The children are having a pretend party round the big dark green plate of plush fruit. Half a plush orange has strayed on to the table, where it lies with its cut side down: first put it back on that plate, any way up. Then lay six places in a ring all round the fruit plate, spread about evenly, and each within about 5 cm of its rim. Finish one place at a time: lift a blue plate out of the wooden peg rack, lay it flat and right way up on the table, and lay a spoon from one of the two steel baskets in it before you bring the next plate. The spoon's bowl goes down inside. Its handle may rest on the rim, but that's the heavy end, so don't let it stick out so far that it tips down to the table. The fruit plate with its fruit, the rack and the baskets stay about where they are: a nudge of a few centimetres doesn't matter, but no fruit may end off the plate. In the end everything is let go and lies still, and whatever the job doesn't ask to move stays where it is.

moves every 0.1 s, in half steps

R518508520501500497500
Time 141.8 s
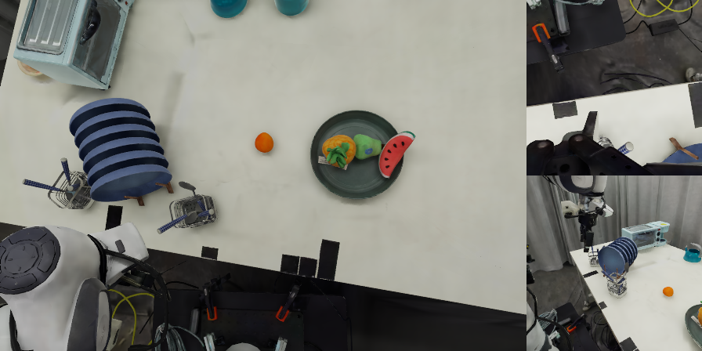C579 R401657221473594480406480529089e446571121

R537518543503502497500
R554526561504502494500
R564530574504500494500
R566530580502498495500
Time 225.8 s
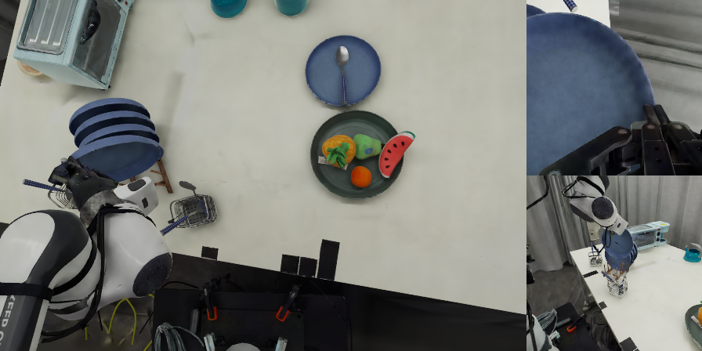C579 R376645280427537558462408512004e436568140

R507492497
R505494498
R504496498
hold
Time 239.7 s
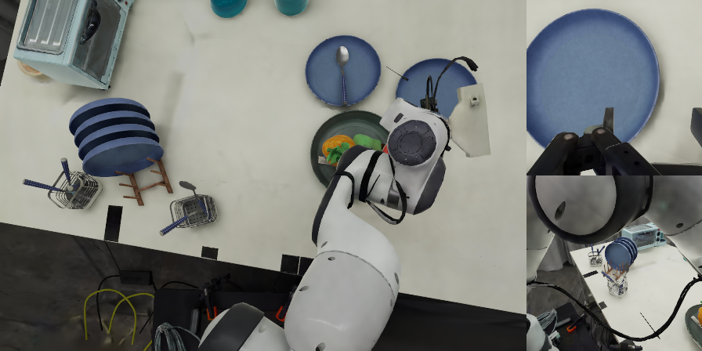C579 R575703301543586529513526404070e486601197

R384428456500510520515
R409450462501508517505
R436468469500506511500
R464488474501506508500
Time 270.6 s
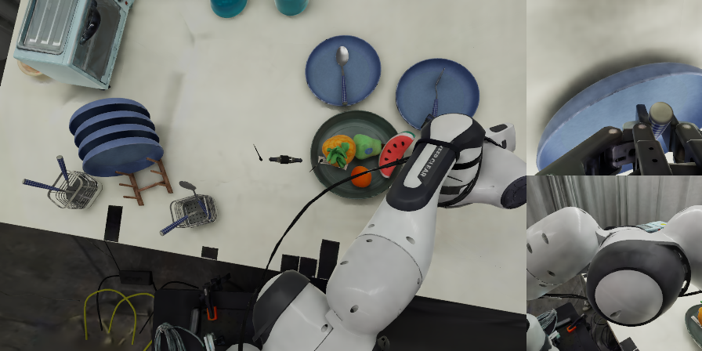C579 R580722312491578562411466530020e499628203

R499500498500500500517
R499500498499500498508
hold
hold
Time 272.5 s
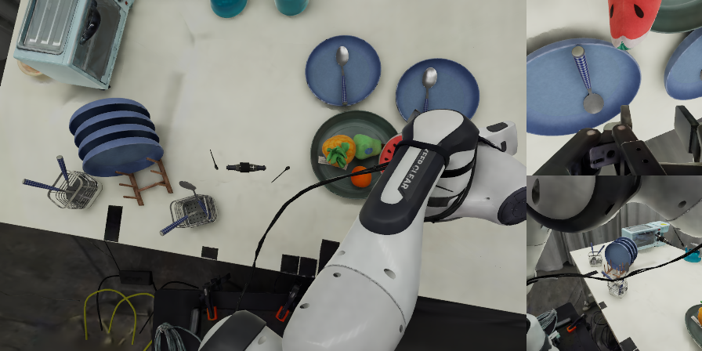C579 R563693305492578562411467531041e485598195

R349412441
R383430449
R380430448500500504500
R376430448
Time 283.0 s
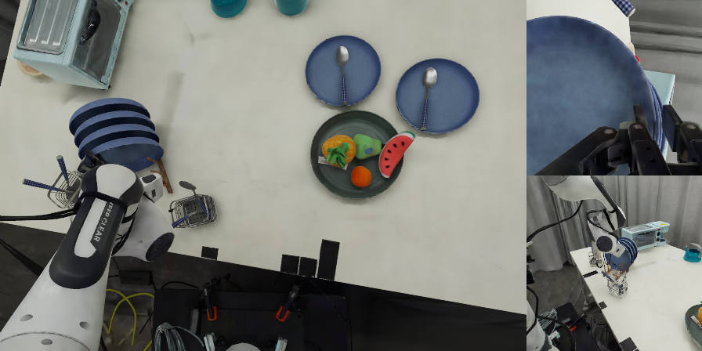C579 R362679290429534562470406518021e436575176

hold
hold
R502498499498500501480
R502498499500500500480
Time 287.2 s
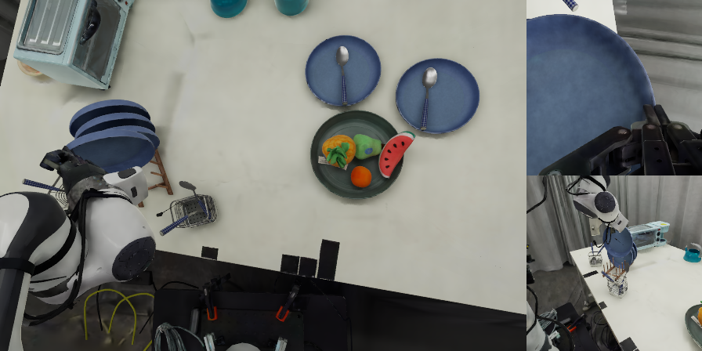C579 R372645285429542557463409520004e440568149

R496484506
R496488506
R496492506
R497498503
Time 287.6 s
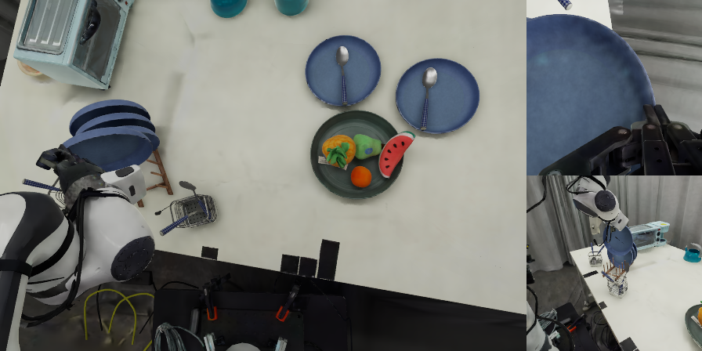C579 R372643286429540557464409519004e440568149

hold
hold
hold
hold
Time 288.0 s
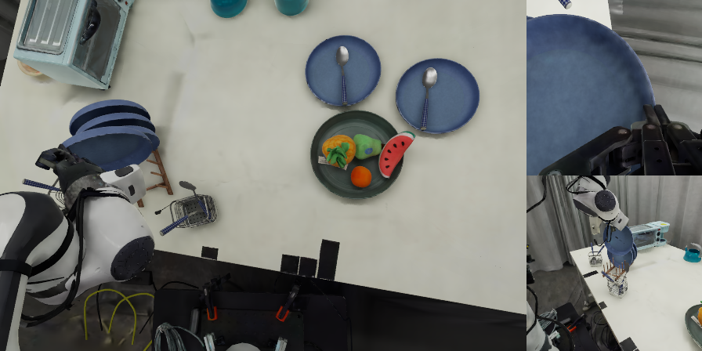C579 R372643286429540557463409518004e440568149

hold
hold
hold
R501504502
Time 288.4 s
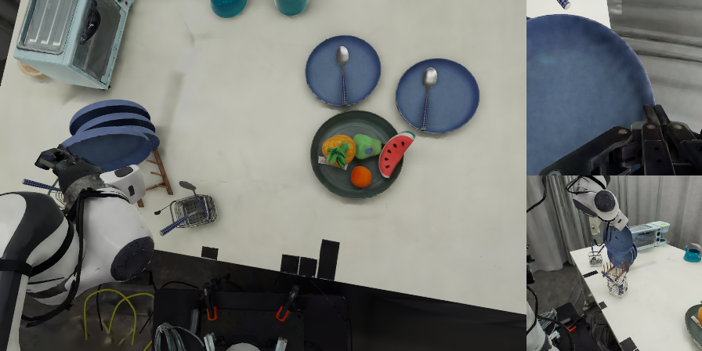C579 R372643286429540557464409518004e440568149

R501504502
hold
hold
hold
hold
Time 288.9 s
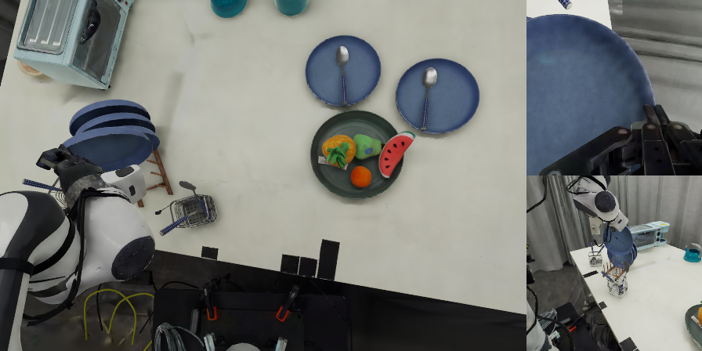C579 R372644286429540557464409518004e441568149

R527488501494494492496
R555478501491488484496
R579468500484484479496
R592460494481484478496
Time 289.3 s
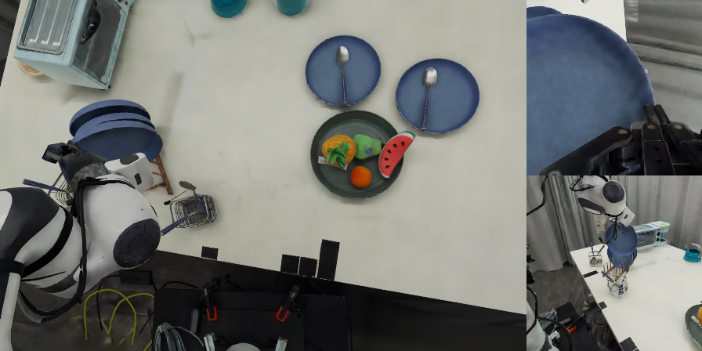C579 R379642287429548551454413518004e442568149

R597460487481484478496
R596462484479484477496
R566474481484488483496
R568480481482490484496
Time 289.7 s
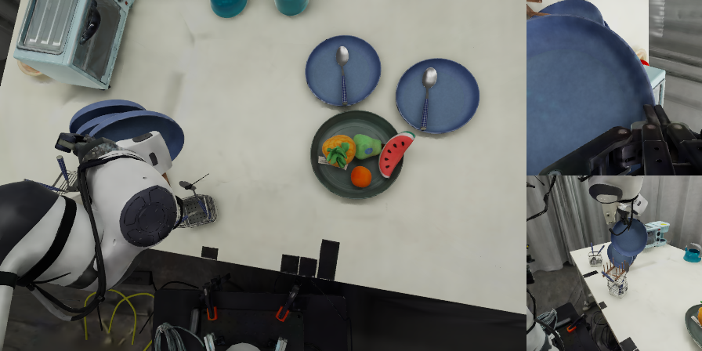C579 R393637288431559542443420519004e444568146

R572486479480488480496
R587484479479486477496
R571484483483490481496
R577488485481490482496
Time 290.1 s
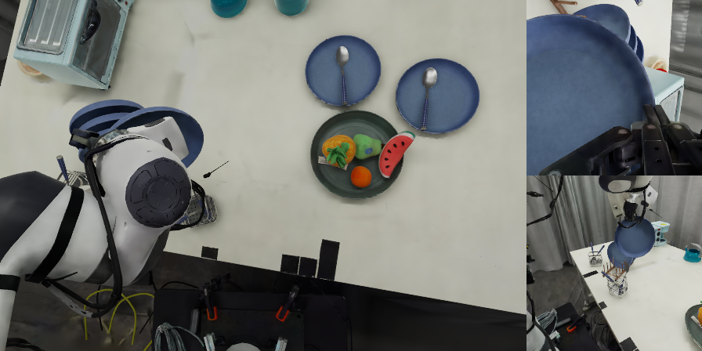C579 R404635286435567534434427519004e445568147

R580494482480488480496
R591498483479488477496
R574500489481492482496
R578504489481492482496
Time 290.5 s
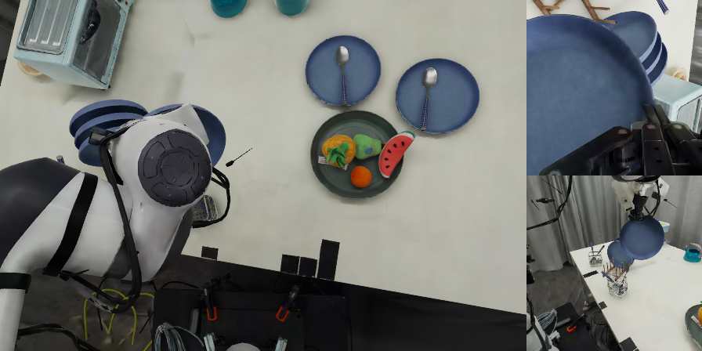C579 R415634284439575526427434518004e446568148

R581510486480490480496
R593512483479490479496
R576508488481492482496
R579512486484492483496
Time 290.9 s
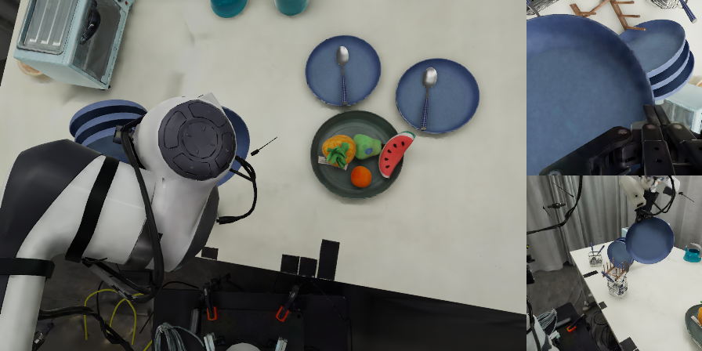C579 R427635283444581519421441518004e447568152

R584516482483490481496
R595522477482488480496
R577516481486490484496
R579520480486490484496
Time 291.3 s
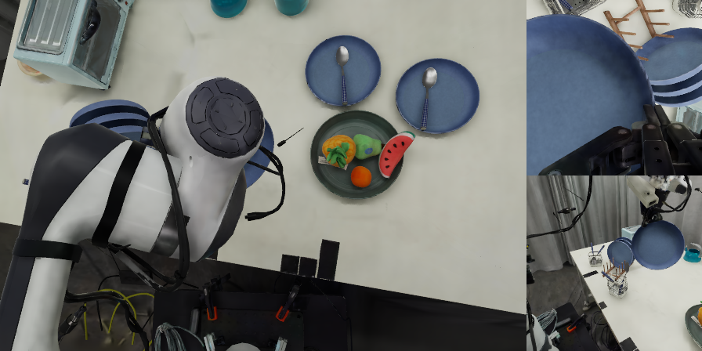C579 R438638281450586513416448517004e449568155

R582524477486490484496
R593530474486488482496
R575522477487492486496
R577526476487492486496
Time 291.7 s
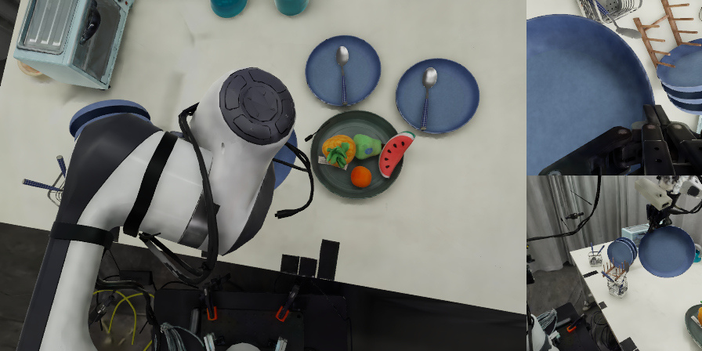C579 R449642279455589507412454515004e450569158

R580530473487492486496
R589536469486490484496
R573528472488494488496
R575530471488494488496
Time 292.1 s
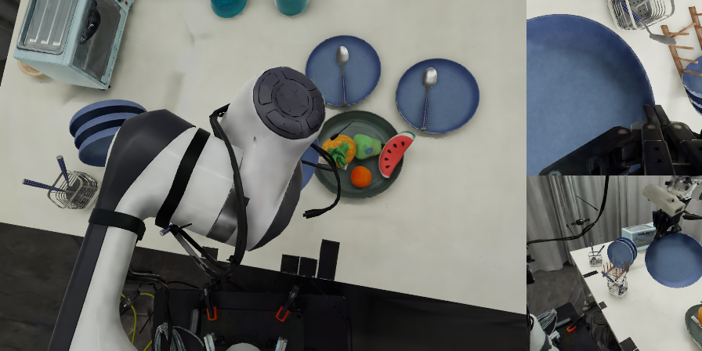C579 R460648276459591503410459513004e452569161

R576532470488494488496
R586538466488492488496
R570530471489494490496
R574532469487494490496
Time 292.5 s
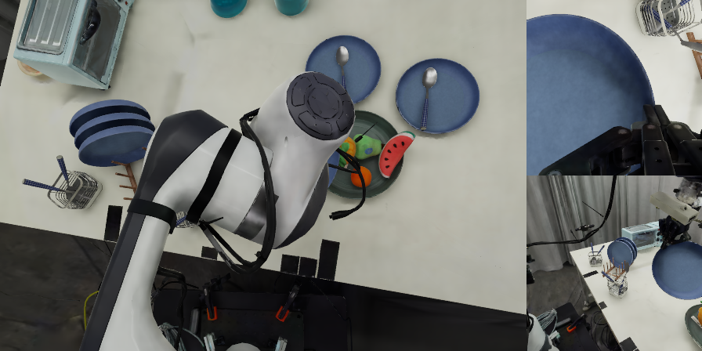C579 R470653274463593500408463512004e454570163

R576534468486492489496
R586538466487492486496
R570530471488494488496
R573530472488494488496
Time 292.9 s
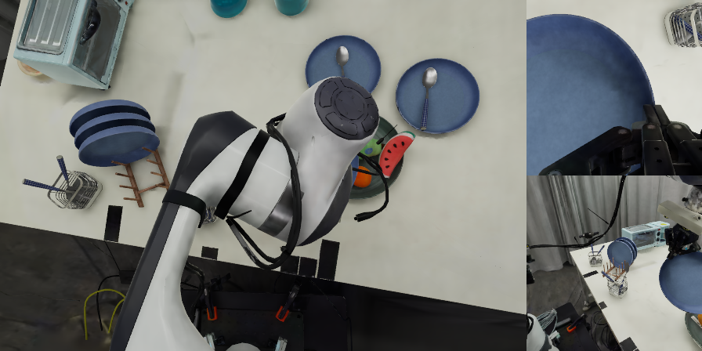C579 R480660271467594495406468510004e455571166

R578532474487492486496
R589538473486490484496
R573530478490492487496
R576532479489494485496
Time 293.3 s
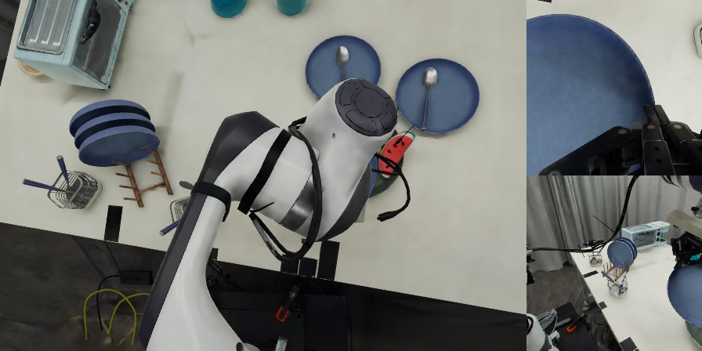C579 R489665267472596490404473507004e457572169

R582534478489492485496
R592538476487492482496
R577528481491494484496
R580530482491492484496
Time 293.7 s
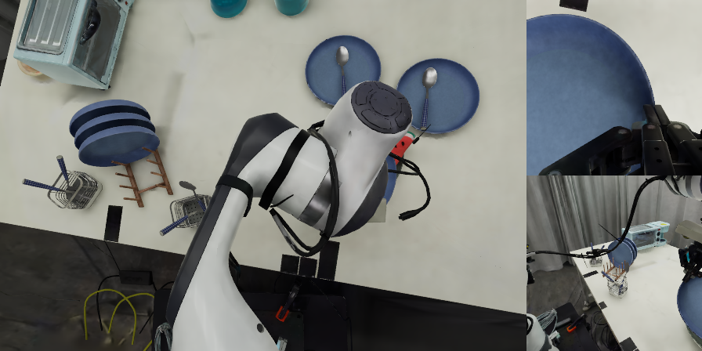C579 R500671265479597486402479504004e460574173

R582532483490490483496
R592536481487490482496
R576530484489492485496
R580532484489492485496
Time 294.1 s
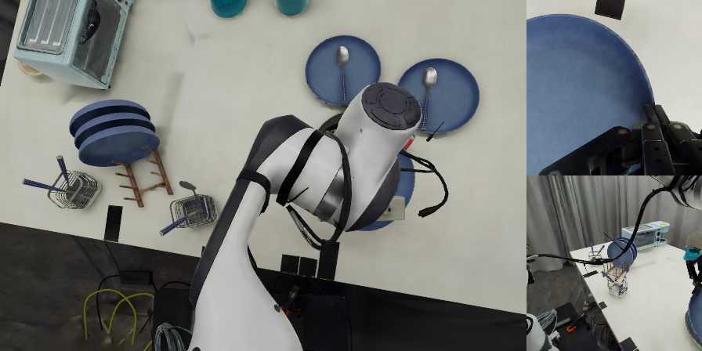C579 R510677263486597481401485500004e462576176

R587532483490490483496
R597536481488488479496
R578526483490492483496
R580528482488492483496
